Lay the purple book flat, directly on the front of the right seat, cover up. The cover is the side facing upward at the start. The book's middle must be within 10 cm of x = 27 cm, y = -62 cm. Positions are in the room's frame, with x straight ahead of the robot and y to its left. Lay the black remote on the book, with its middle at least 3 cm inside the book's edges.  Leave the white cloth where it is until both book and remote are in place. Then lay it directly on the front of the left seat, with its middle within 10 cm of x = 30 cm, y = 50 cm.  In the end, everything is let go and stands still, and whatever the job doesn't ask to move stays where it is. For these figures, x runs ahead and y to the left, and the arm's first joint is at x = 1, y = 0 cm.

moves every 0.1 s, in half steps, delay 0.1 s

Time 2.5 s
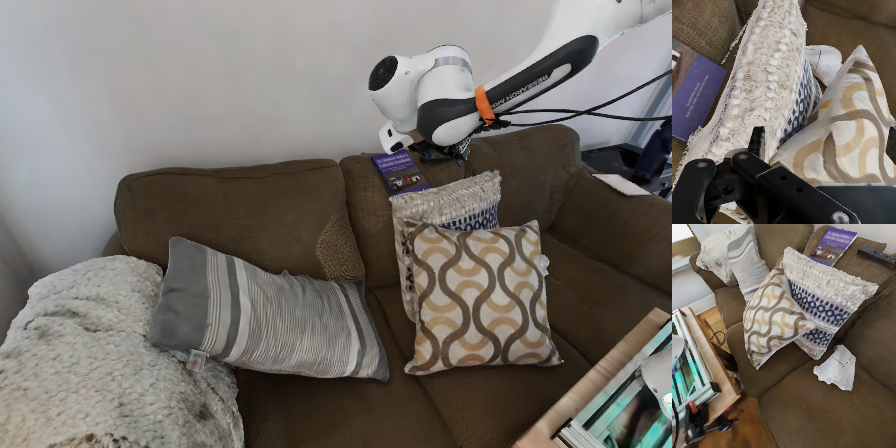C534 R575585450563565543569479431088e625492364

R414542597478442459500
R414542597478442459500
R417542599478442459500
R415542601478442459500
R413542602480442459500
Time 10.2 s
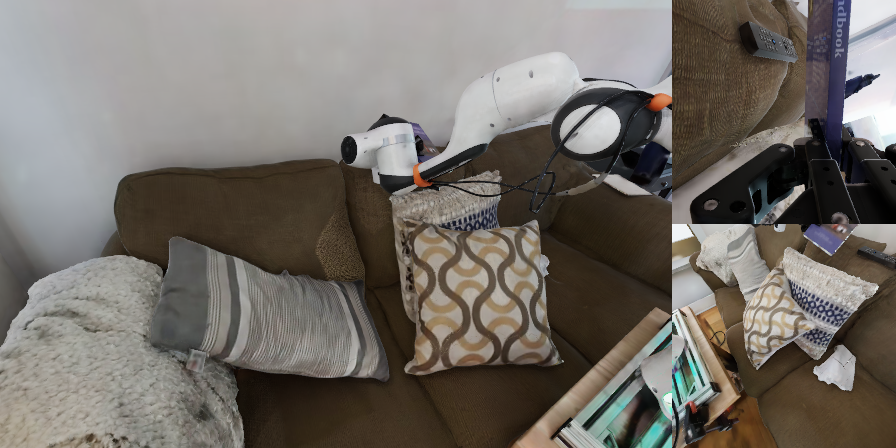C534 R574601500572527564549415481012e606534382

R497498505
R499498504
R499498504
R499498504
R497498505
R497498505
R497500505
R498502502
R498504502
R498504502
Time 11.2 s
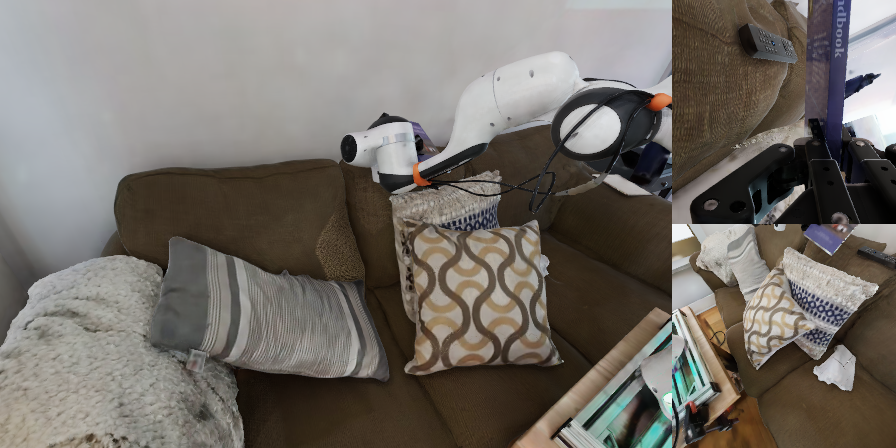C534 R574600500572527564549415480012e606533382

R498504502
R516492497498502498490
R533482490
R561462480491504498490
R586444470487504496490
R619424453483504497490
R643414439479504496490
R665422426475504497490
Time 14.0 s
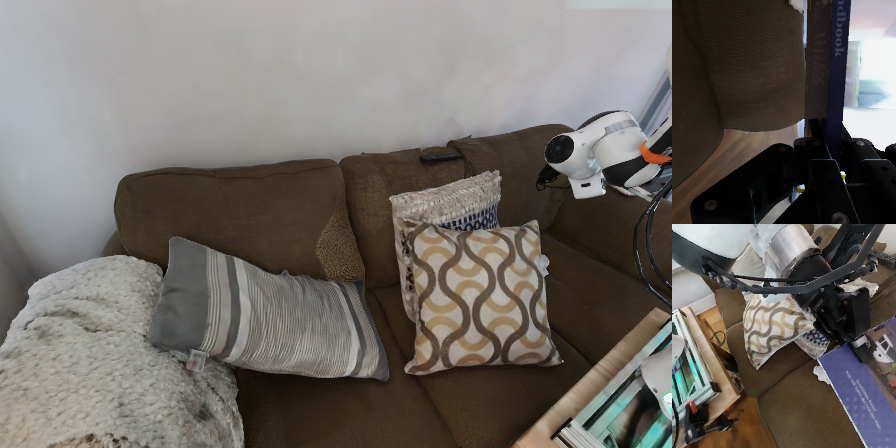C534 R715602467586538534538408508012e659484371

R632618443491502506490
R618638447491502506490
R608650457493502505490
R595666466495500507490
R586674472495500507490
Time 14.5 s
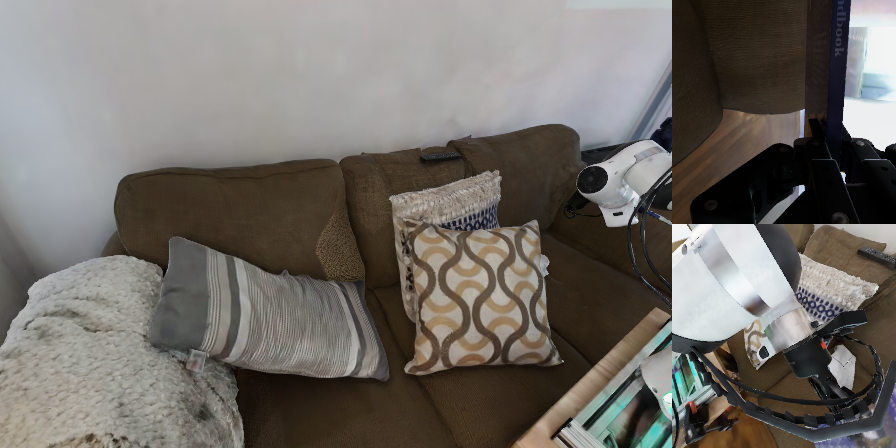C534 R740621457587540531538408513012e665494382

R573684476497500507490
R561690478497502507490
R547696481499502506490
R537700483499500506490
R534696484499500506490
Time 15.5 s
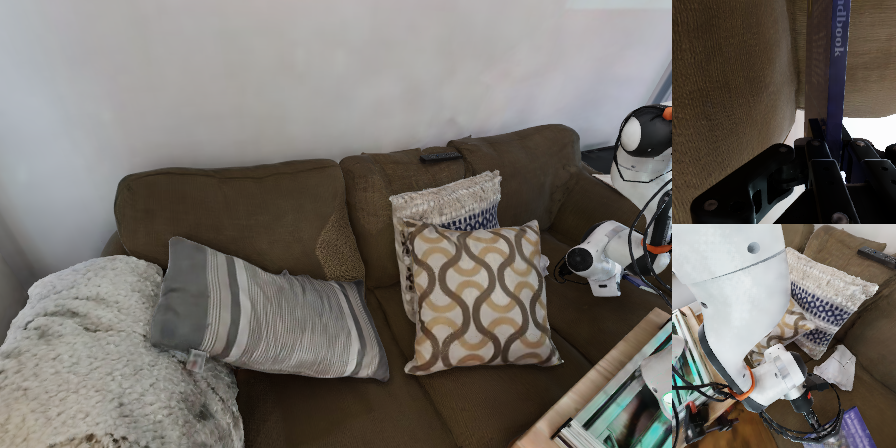C534 R756683451586542529539409516012e675543407

R519550490
R515526491
R510510490
R508502486
R507500482
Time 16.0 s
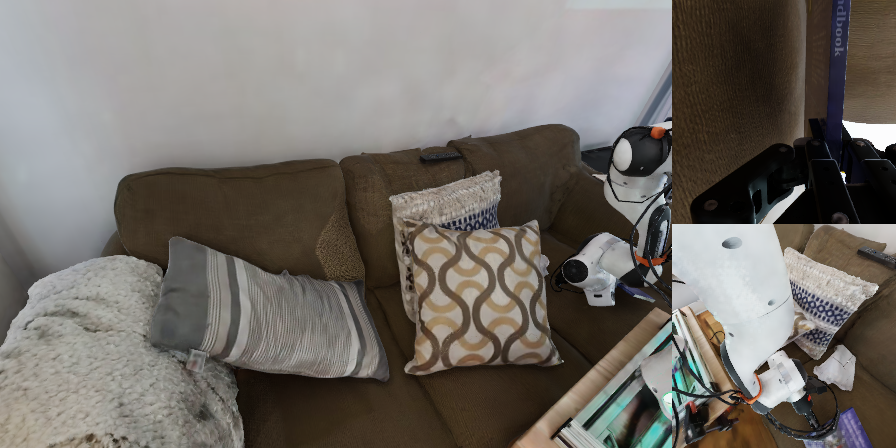C534 R758691452586542530539409515012e677553407

R507500480
R507500480
R503500483
R497498486
R494498491
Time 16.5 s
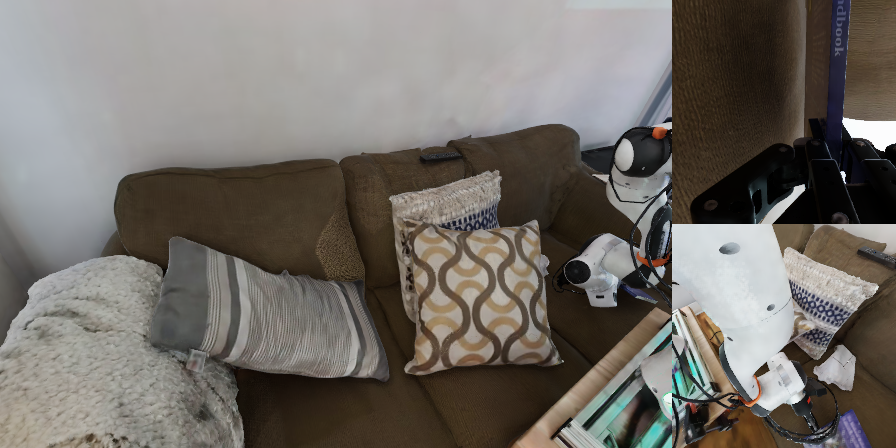C534 R759692451586542530540409514012e678553407

R493496495
R496494499
R498492500
R498492502
R498492502
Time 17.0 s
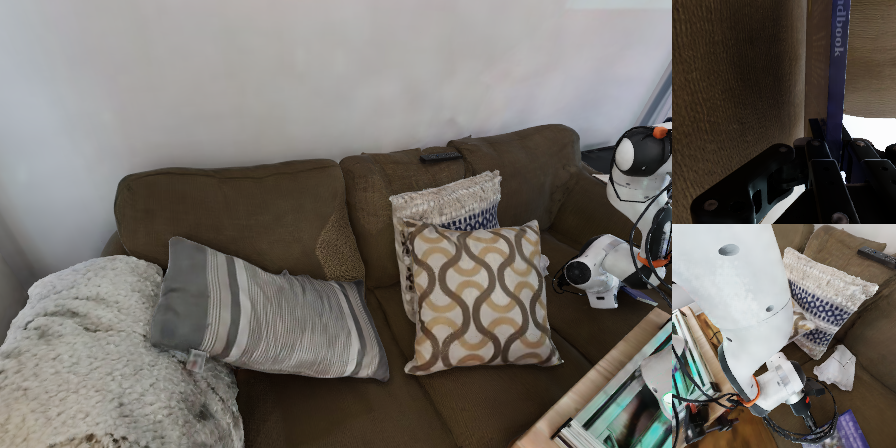C534 R759692450586543529540410515012e678552407

R498496500
hold
hold
hold
hold
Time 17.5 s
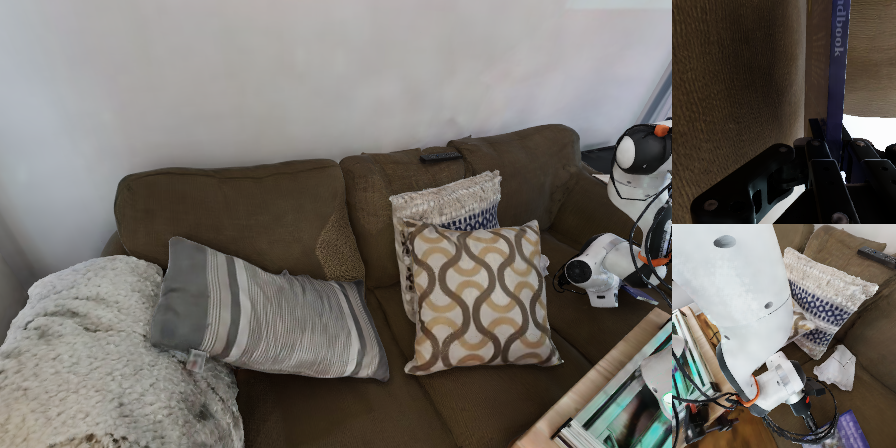C534 R759691450586543529540410515012e678552407

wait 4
R502508502
R502514502
R502516502
R502522502
R502528502
R503530504
R503534506
R504534509
R504534509
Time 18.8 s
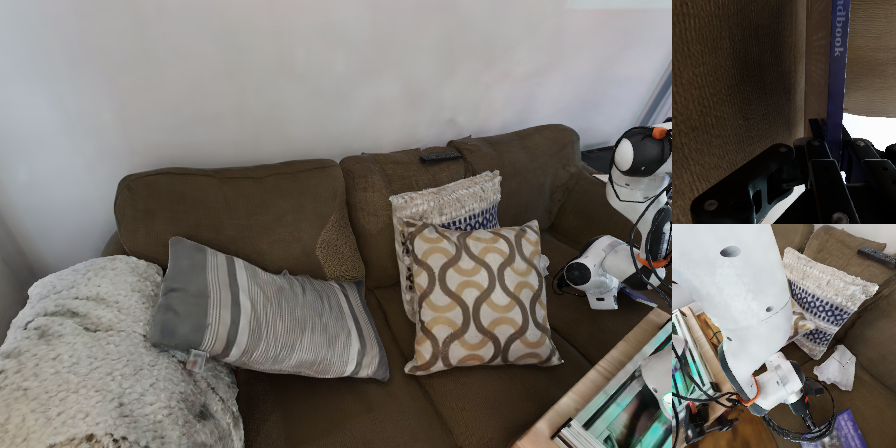C534 R758693449585543529540410516012e677553407

R504536509
R506536509
R505536507
R505536507
R507538505
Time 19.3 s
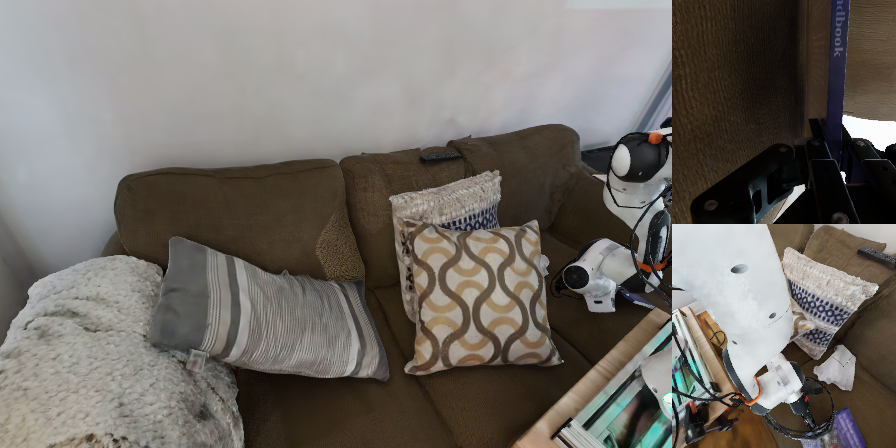C534 R758696449585543530540410516012e677556407

R500500500500500500490
hold
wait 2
R500502500500500500540
R500502500500500500540
R500502500500500500540
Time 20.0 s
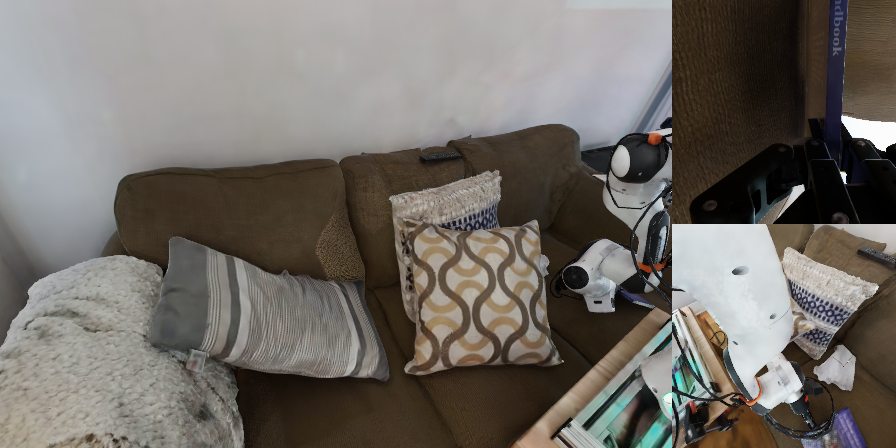C534 R758696450585543530540410516018e677556407

R500504498500500500540
R500504498500500500540
R500504498500500500540
R500504498500500500538
R500504498500500500528
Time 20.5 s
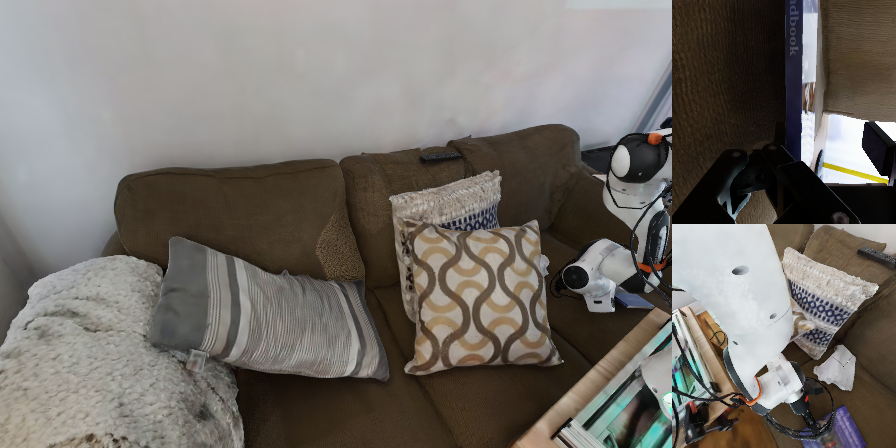C534 R758696450585543530540410516064e677556407

R500504498500500500519
R500504498500500500510
R500504498
R500504500
R500504500
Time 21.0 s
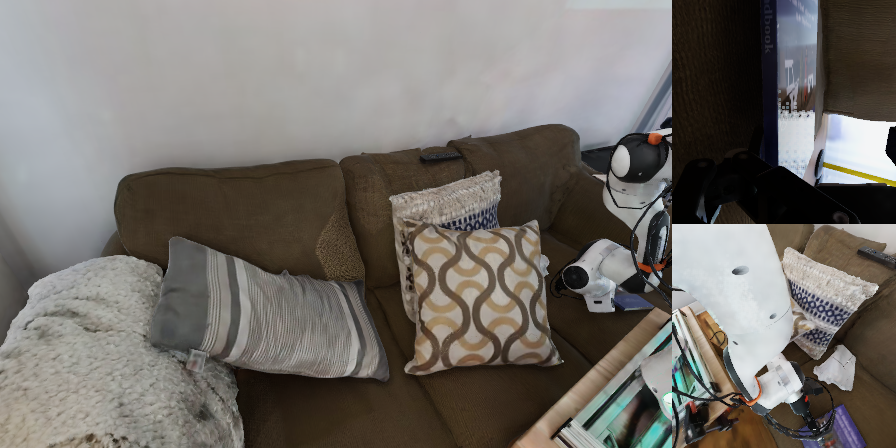C534 R758696449585543530540410516088e677556407

R500504500
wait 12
R485500497
R470498491
R454496484
R443492476
R443470470
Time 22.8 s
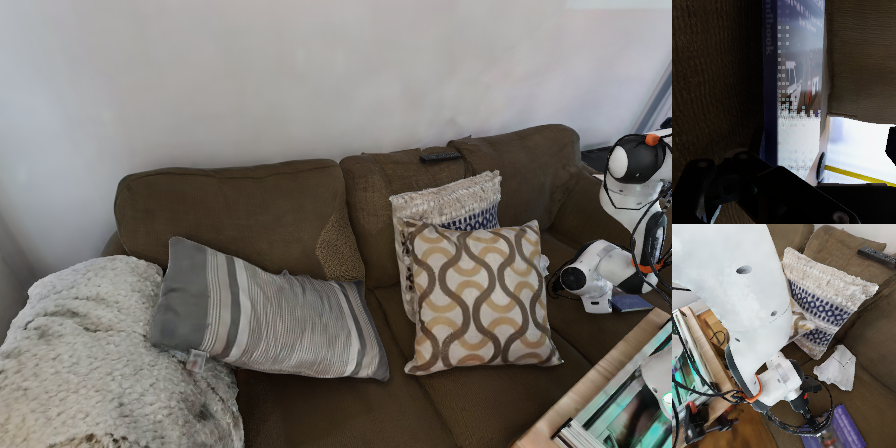C534 R755698450584544531541410516088e676556407

R449446467
R453416468
R458394469500506500500
R461370475503508504500
R463354478505508507500
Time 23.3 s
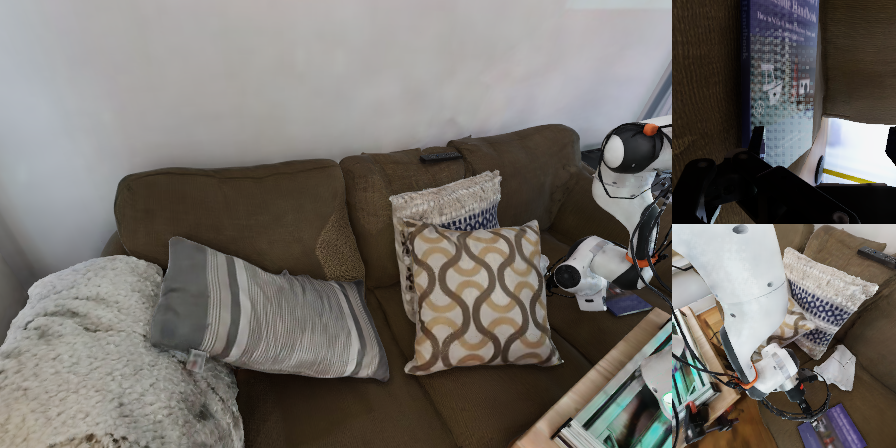C534 R746691449584543533540410516088e670549408

R463332485510508512500
R459316489514508518500
R454308492515508524500
R450302493515506526500
R440304495515506528500
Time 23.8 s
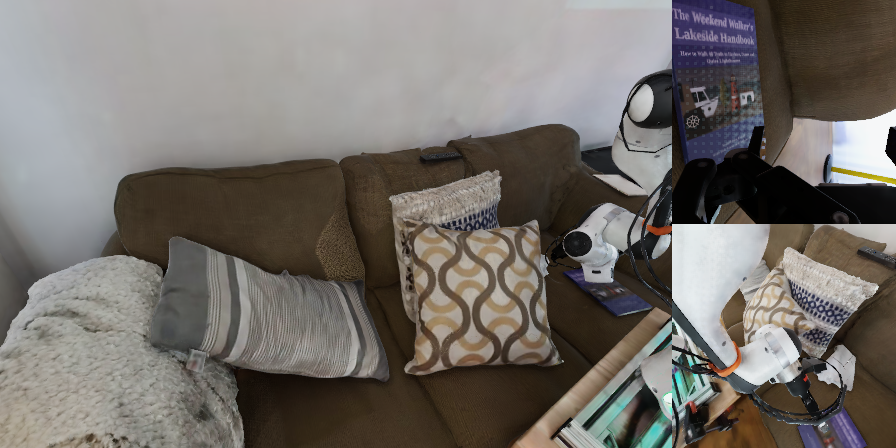C534 R742664454582545534546412506088e667523402

R431310499517504527500
R412322506518504529500
R399334513516502530500
R380354520515504528500
R369370527515504528500
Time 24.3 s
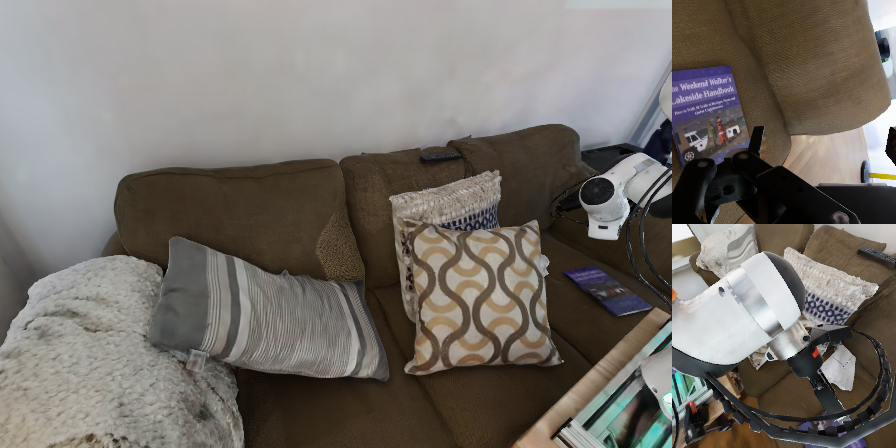C534 R730632462575553539560421492088e666496385

R352396536517504527500
R345416541515502528500
R341434544515502526500
R344446548515504526500
R346450555515504526500
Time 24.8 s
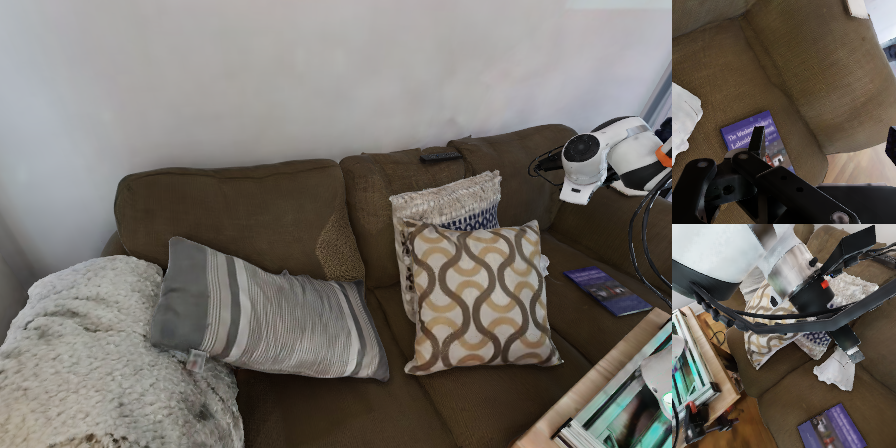C534 R703615473566559546573434479088e661486373

R347450565517504525500
R348450569517504523500
R350452571519504523500
R351452573519506523500
R351456575521506523500
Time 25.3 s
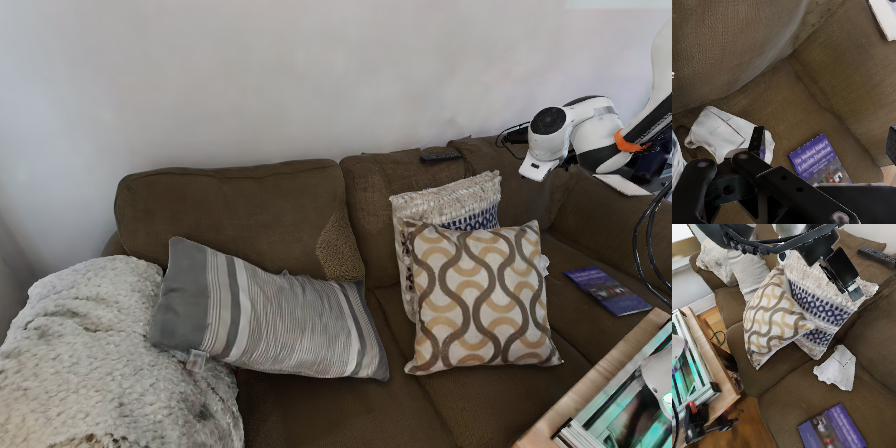C534 R673605487557563553582450471088e656485371

R352462579521508523500
R352468581521510523500
R353482586521510525500
R353492593521510525500
R356508602521510525500
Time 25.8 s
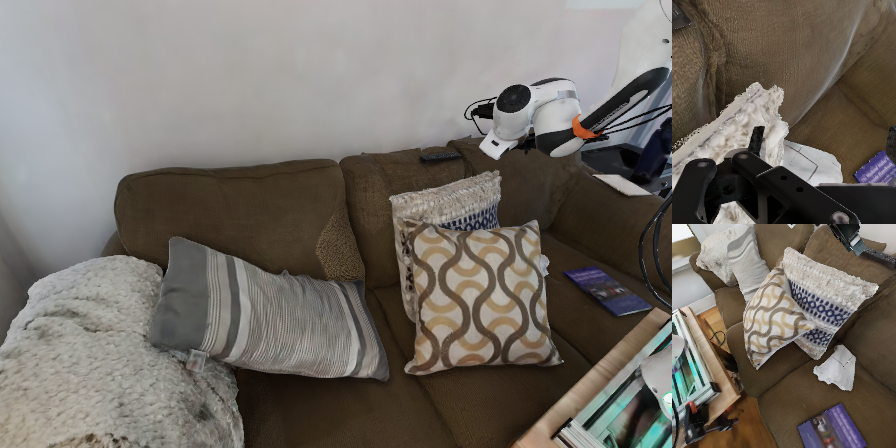C534 R644597501548563562588469464088e649488374

R357522608519510525500
R361540616519510523500
R364552621519510523500
R372564622519510523500
R378572622518510521500
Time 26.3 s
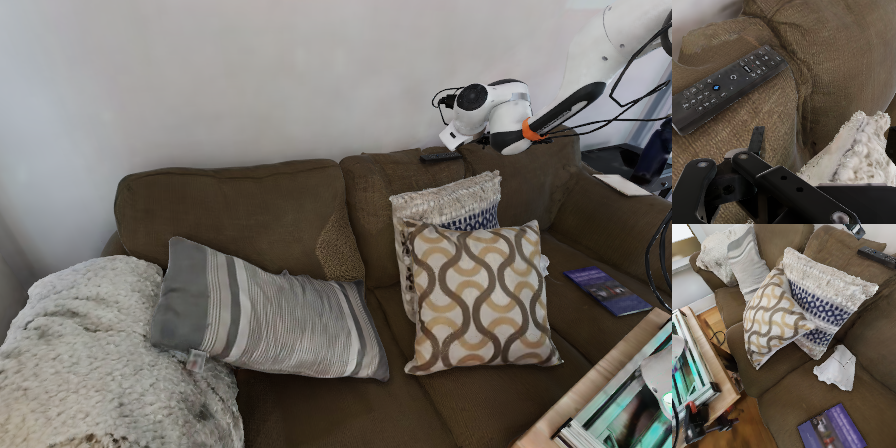C534 R617599519539561569590488459088e641502386

R397570613518510519500
R410564604515510517500
R430552584513508514500
R446538569510508512500
R466522547506508509500
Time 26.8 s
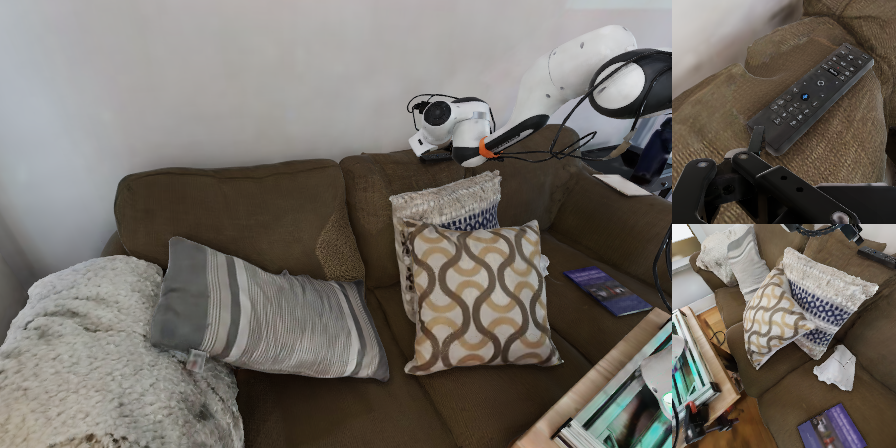C534 R600611535535558574590501457088e633523396

R483510530503508506500
R493504518500506502500
R498500509
hold
hold
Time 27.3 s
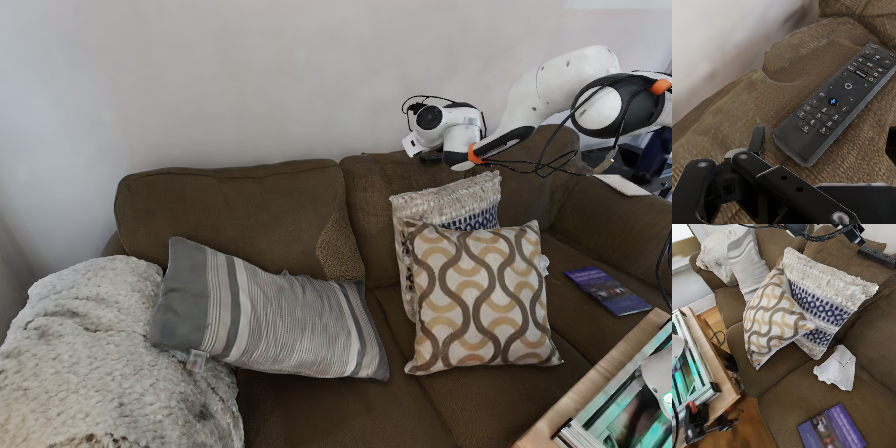C534 R596613540534556575589506455088e631532399

hold
hold
hold
hold
hold
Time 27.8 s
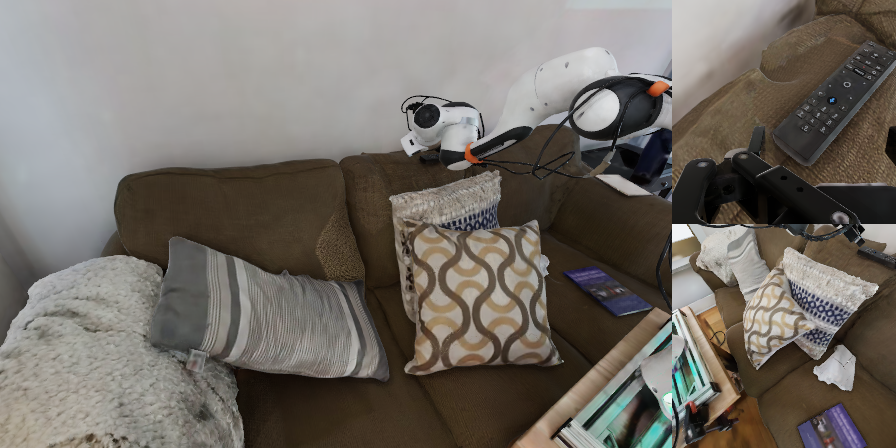C534 R596613540535557574588505454088e631533399

hold
hold
R504514509
R508530519
R512548532
R516562544
